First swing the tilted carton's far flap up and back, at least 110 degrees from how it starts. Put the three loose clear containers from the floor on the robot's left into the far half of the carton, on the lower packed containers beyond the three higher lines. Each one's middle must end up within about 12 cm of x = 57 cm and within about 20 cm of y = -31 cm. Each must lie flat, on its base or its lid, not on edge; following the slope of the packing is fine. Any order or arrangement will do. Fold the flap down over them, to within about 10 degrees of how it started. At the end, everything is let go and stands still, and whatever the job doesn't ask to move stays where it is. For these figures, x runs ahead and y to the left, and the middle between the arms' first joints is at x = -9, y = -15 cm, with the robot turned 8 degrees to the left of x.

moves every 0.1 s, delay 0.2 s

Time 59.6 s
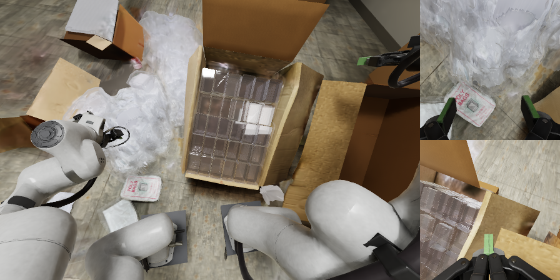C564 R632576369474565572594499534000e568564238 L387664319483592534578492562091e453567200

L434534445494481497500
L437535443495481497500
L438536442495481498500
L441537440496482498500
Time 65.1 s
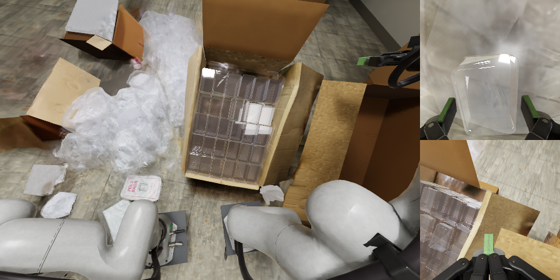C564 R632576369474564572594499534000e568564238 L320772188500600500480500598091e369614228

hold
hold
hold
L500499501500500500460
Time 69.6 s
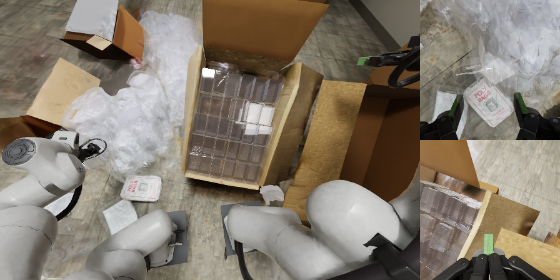C564 R632576369474564572594499534000e568564238 L368672306478594526568495573073e450565206

L575474543504516501490
L577476540504516500490
L578477539504517500490
L579478538504517500490
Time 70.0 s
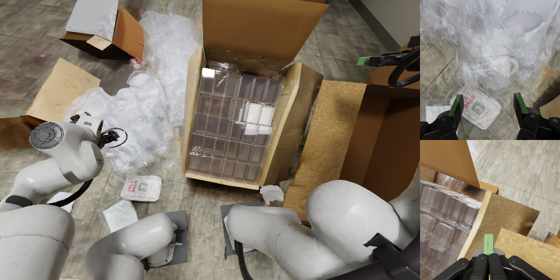C564 R632576369474564572594499534000e568564238 L389663322480591535582495558073e452567200

L578477538504517500490
L577476540504517500490
L576474543504518500490
L575474546504518500490
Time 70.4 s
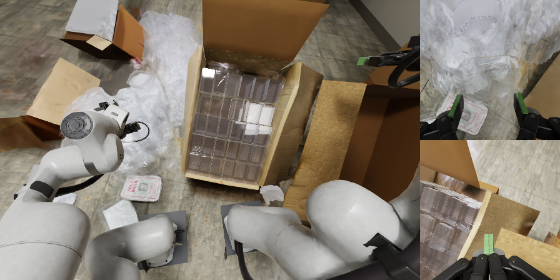C564 R632576369474564572594499534000e568564238 L412657334486589543592495539074e450568197

L575475548504518501490
L575477550504519501490
L575479552504519501490
L575480553503519501490
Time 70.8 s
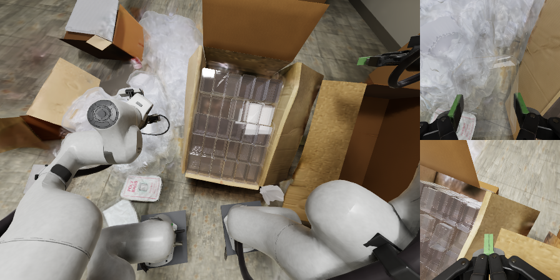C564 R632576369474564572594499534000e568564238 L435648345493586550598496520074e447567199

L575481553503519501490
L578483551502517501490
L580486548502515501490
L584491542501512501490
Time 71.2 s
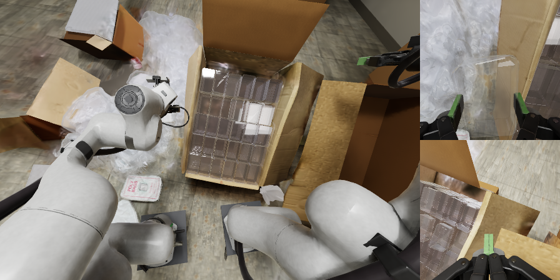C564 R632576369474564572594499534000e568564238 L457641357501583555600499500074e446565208

L587495537501509500490
L588501529500504499490
L588505524
L584510522
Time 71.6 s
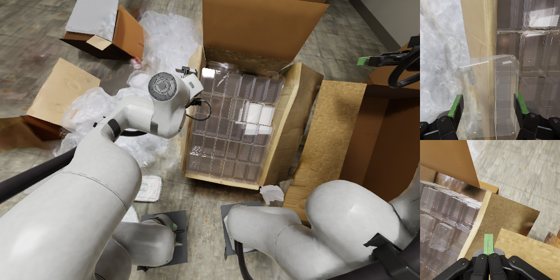C564 R632576369474564572594499534000e568564238 L483637367508582557599501485074e448563219

L579513522
L557522528499497499490
L537531534498496499490
L517531534498495499490
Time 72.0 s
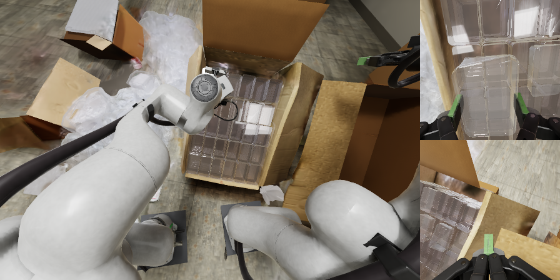C564 R632576369474564572594499534000e568564238 L509639369510581557598501482074e452563230

L507528533499495499490
L503518526500496499490
L502509519500496499490
L501503513500496499490
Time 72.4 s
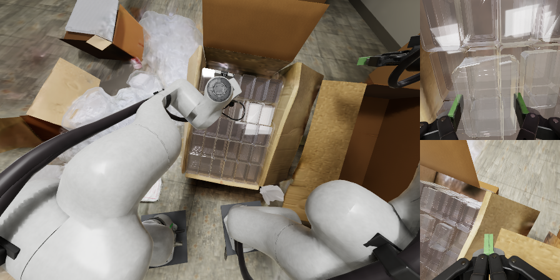C564 R632576369474564572594499534000e568564238 L516647375509582556598501482074e454565241

L499500510501496499490
L498500509501496499490
L497501508501496499490
L498502507500497499490
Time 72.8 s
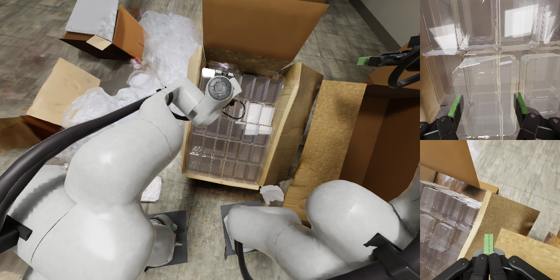C564 R632576369474564572594499534000e568564238 L517648377510582556598501482074e454565245

L499502506
L500502504
L500501502
hold
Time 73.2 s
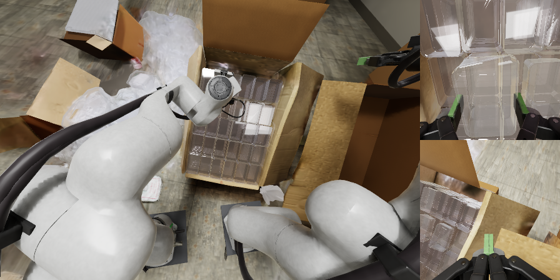C564 R632576369474564572594499534000e568564238 L516649379509582557599500485074e454566246

hold
L499499498
L499500498
L499500498
L499500498
L499500498
L499500498
L499500498
L499510498
L499519497
L499527498
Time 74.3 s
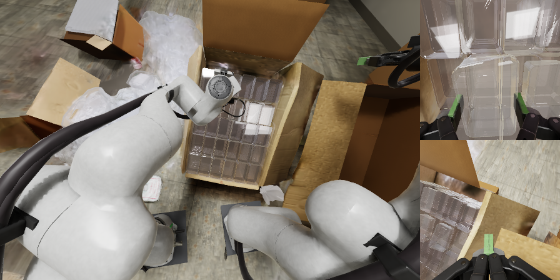C564 R632576369474564572594499534000e568564238 L517649380509582557599500485074e454566247

L500532500
L503530506
L504528511
L503523513
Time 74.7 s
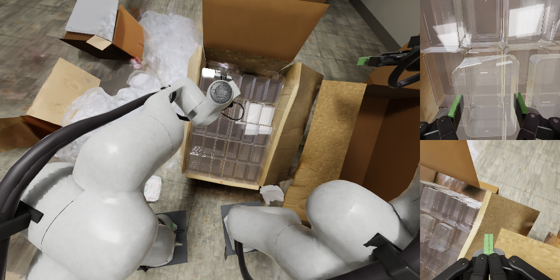C564 R632576369474564572594499534000e568564238 L516655379507583556599502485074e454566249

L504519514
L504511512
L505507509
L505504507
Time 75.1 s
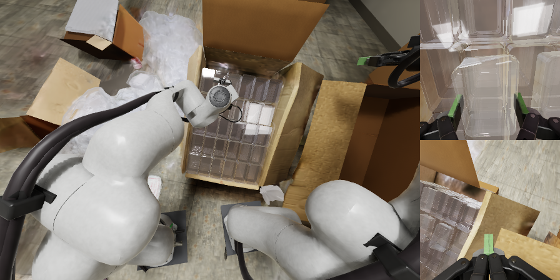C564 R632576369474564572594499534000e568564238 L516661381507583556599502485074e454568253

L505502506
L504501505
L504501505
L504501505
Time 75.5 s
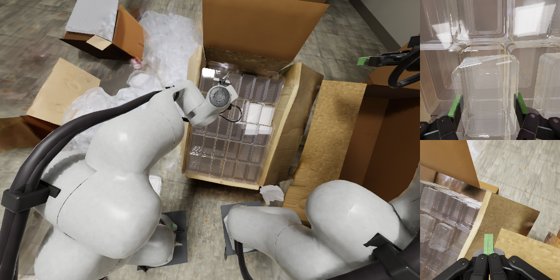C564 R632576369474564572594499534000e568564238 L516662382507583556599501485074e454568255

L503502503
L503501502
hold
hold
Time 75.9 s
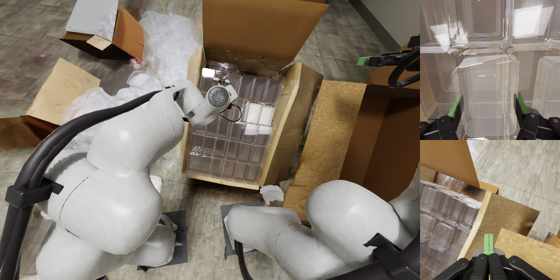C564 R632576369474564572594499534000e568564238 L517663383509582556599500485074e454569256

hold
hold
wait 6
L499500499500500500517
L499500499500500500517
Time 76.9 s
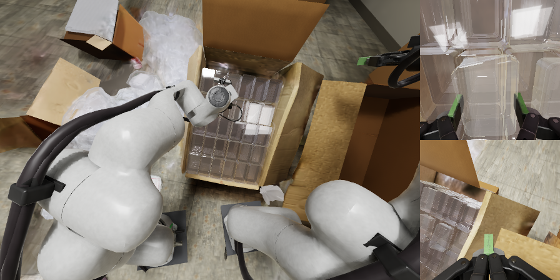C564 R632576369474564572594499534000e568564238 L517663383509582556599500485074e454569256

L499500499500500500517
L499500499500500500511
hold
hold
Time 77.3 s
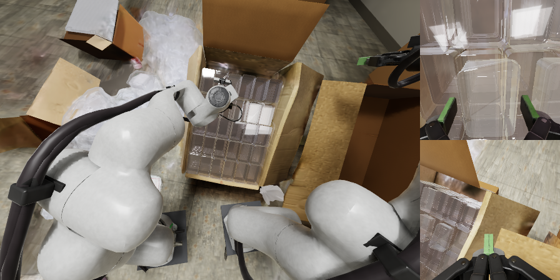C564 R632576369474564572594499534000e568564238 L517663383509582556599500485090e454569256

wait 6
R494494509500503500500 L498490492
R488488518500506500500 L497479485
R477476535499511500500 L494460471
R468468548498515500500 L492446458
R463461557497518500500 L479440448498502501500
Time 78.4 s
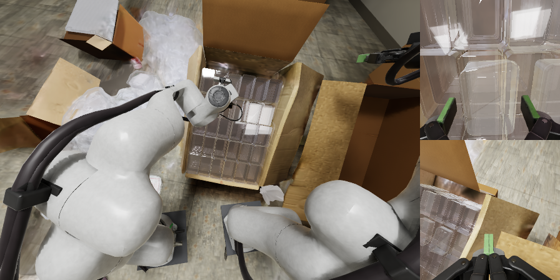C564 R630574372476564573595500532000e567564239 L517660383509581557599499486090e454568253

R462457563497520499500 L465440443498503500500
R466456566497521499500 L444456449497505498500
R470458569496522498500 L427473456497507495500
R473461572496522498500 L417490465497508493500
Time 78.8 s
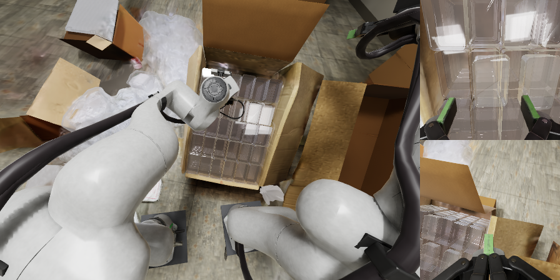C564 R616562387486563576598501517000e565563243 L513642373512581558599496485090e452564236

R474462575496523498500 L415501471496510492500
R475475574496520498500 L420505474497511491500
R475489572496517497500 L426505476497512490500
R478510566496513497500 L434504477497512490500
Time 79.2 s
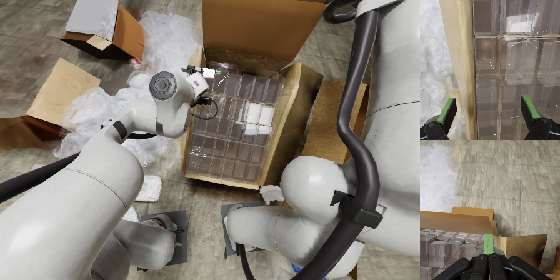C564 R603549404499564577600502499000e562565257 L486635365520581556598489481090e445563218

R480523560496510497500 L441501479497513490500
R483530551497507498500 L454499482498512491500
R486531544498505498500 L464497485499511491500
R492524535499505498500 L479497489499510493500
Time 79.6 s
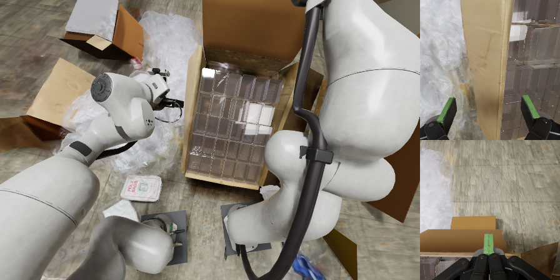C564 R592551422506566575599502490000e559570274 L461637360531580552595479476090e435564211

R496519527499504498500 L488497492500509494500
R501511518499504498500 L500496496500508496500
R505506511499503498500 L506496499500506497500
R507503508499503498500 L510495500500506498500
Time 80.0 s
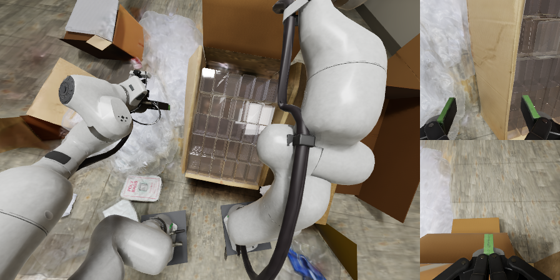C564 R587558431507567574599502489000e557573280 L449637356538578550592473472090e430566208

R507503506499503498500 L511495501501505498500
R508504506499503498500 L510495501501505498500
R508506506499503498500 L509495501501505499500
R507506506499503499500 L507495501500504499500
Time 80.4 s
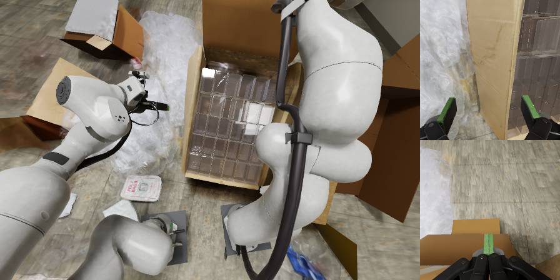C564 R586558431508566575599501489000e557574281 L449637356539578549592473471090e430566208

R506504505 L504496502500503499500
R505501503 L502497502
R503500500 L500500502
R500499498 L499501502
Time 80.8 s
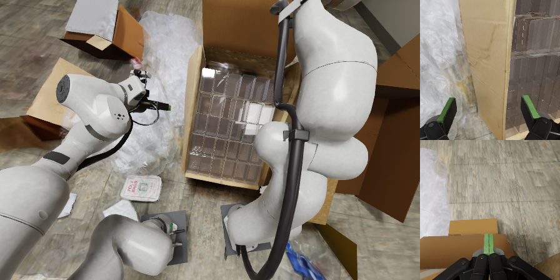C564 R588559433510567574599500486000e557575283 L451636356542577548590472467090e430566208

R498499497 L499502502
R498500497 L499502502
R498501497 L500502501
R499501497
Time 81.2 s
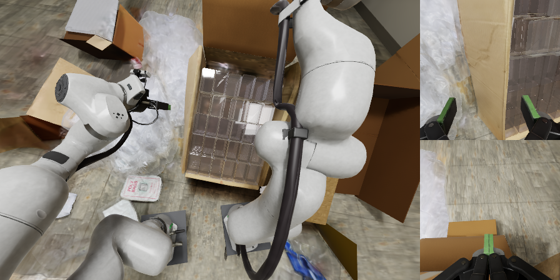C564 R588559434511566574599500485000e557576284 L451636356542577548590471467090e429566209

R499501497
R499500498
R499500498
R499500498
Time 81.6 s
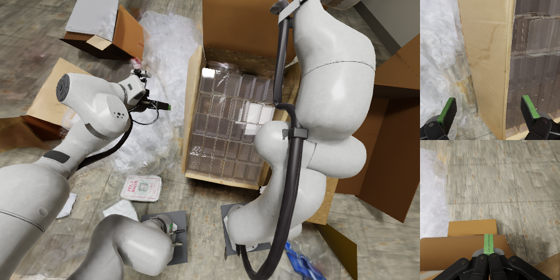C564 R588559433511567574599500486000e557575283 L451636356542577548590471467090e430566209

R498501487
R496502477
R494505465
R490508457
R486514447
R484521440
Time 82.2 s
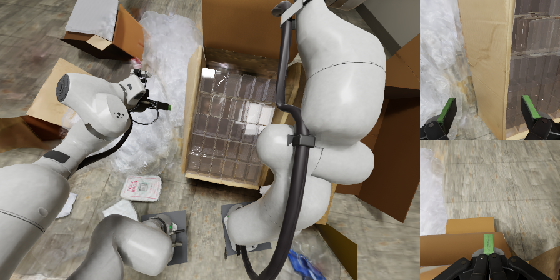C564 R589558429513567573599498484000e557572278 L451636356542577548590471467090e430566209

R482531433501497502500
R481539429501497502500
R480549428500497503500
R480555428501497503500
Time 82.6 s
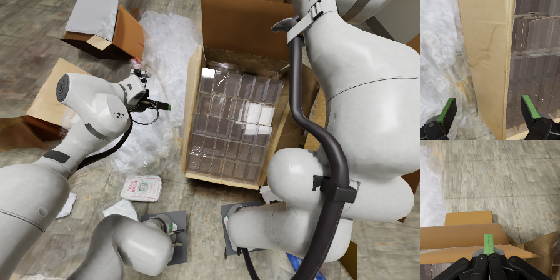C564 R588560414514567573599497483000e558565259 L451636356542577548590471467090e430566209

R481561433501497503500
R483564437502497502500
R486569443502498502500
R489572449502498502500
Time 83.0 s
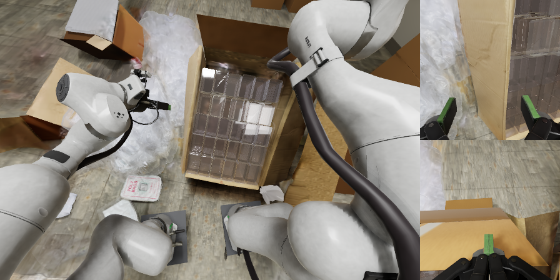C564 R584572396513568572599498484000e561563237 L451636356542577548590471467090e430566209

R491578458
R493582466
R495582475
R497579482
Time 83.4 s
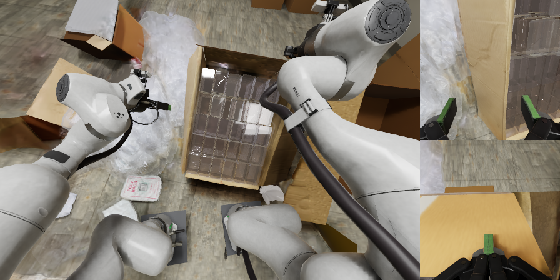C564 R581590383512568572599498486000e563565221 L451636356542577548590471467090e430566209

R498576490
R500574497
R502567505
R504562512
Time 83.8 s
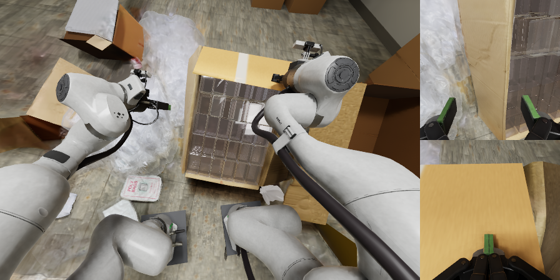C564 R580612378511568572599498487000e563566217 L451636356542577548590471467090e430566209

R507552516
R508544518
R509534517
R508526514
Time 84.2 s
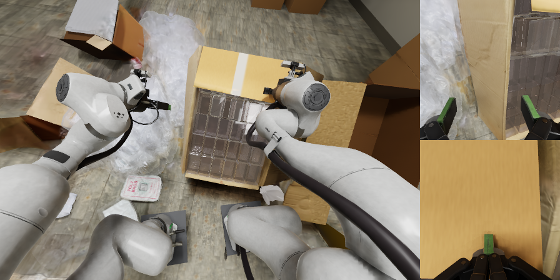C564 R579629380510568573599499487000e561565223 L451636356542577548590471467090e430566209

R508517510
R507509506
R507504504502502501500
R506502503503502501500
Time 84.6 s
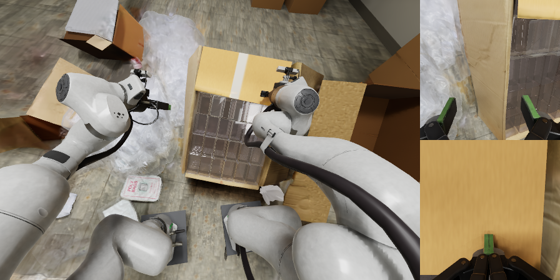C564 R580636384510568572599499487000e561563230 L451636356542577548590471467090e430566209

R506501503503501501500
R506502503
R505503501
R503504500
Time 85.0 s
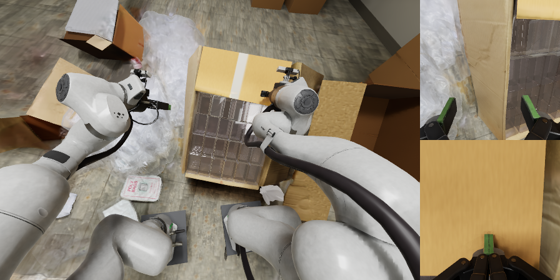C564 R580636384510567573599499486000e561563231 L451636356542577548590471467090e430566209

R500503500
hold
hold
R498499499
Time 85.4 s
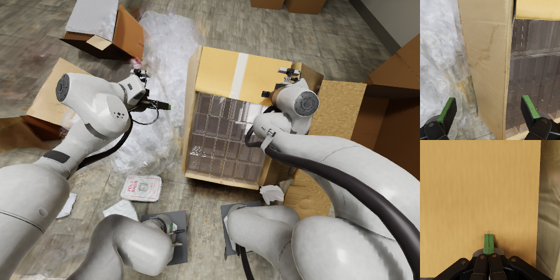C564 R582637385511567574599500486000e561563232 L451636356542577548590472467090e430566209

R498499499
R498499499
hold
hold
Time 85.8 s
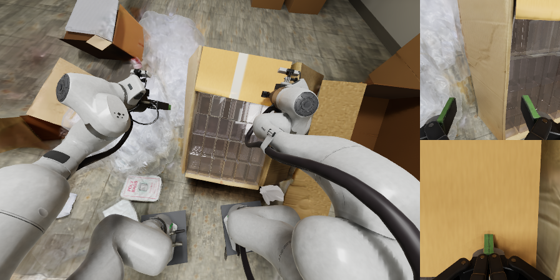C564 R581637385511566574599500486000e561563232 L451636356542577548590471467090e430566209

hold
hold
hold
R499492492500500500516
R498486484500500500516
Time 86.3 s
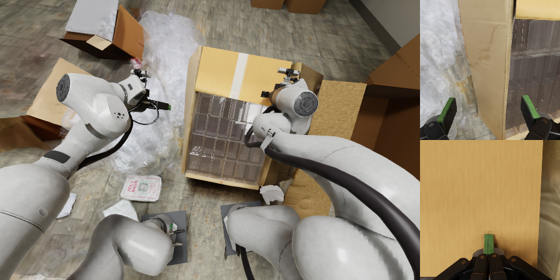C564 R581637385510567574599500486000e561563232 L451636356542577548590471467090e430566209

R496477472499500500539
R494470460498500499529
R493466453498500499540
R494464449499501499540
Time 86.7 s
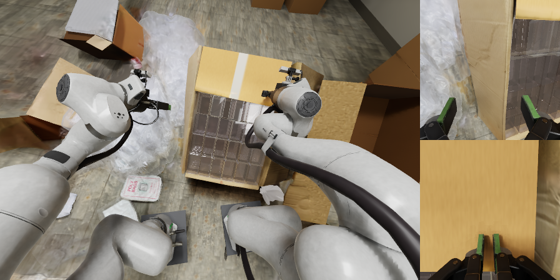C564 R580634382510566575599501486020e562564227 L451636356542577548590471467090e430566209

R496468452499501499540
R498474456499501498540
R499482465498501498538
R500488473498501498528
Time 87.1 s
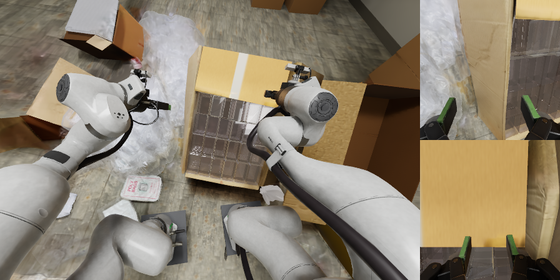C564 R578623371509566575599502487058e562568211 L451636356542577548590471467090e430566209

R502495482498501498517
R503499489498501497508
R504502494498501497500
R505503496498501497500
